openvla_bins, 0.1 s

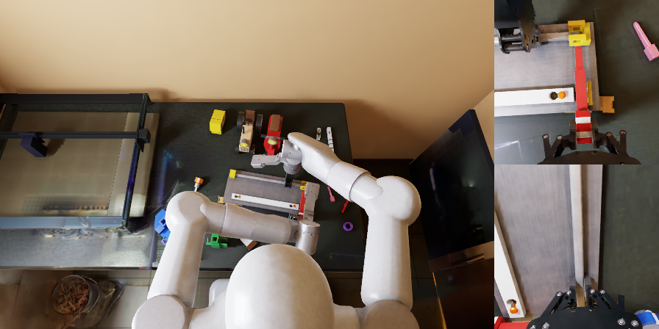R 156 69 1253, 0 45 90, 17 -88 44, 10. L 196 193 1176, 9 -6 99, 98 16 -8, 18. Camera 1191, 0 -42 -91

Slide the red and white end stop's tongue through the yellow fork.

128 128 128 128 128 128 0 128 127 130 128 128 128 0
